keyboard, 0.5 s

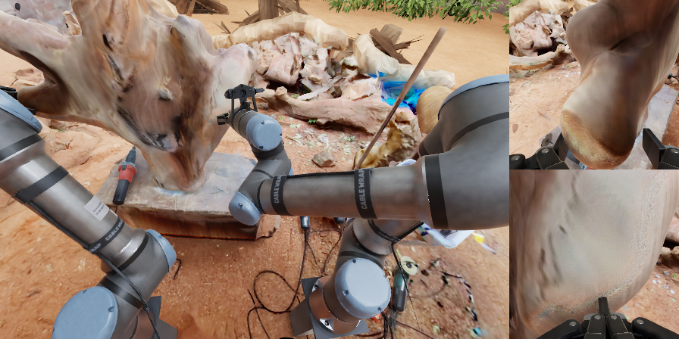R -54 438 646, -32 42 85, 94 0 35, 0. L -684 431 622, 72 50 47, 54 0 -84, 79. Camera 891, 5 74 67, 100 -6 0

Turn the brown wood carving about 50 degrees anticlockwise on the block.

R> d4 w15 q3 L> d8 r1 s28 q3 x1
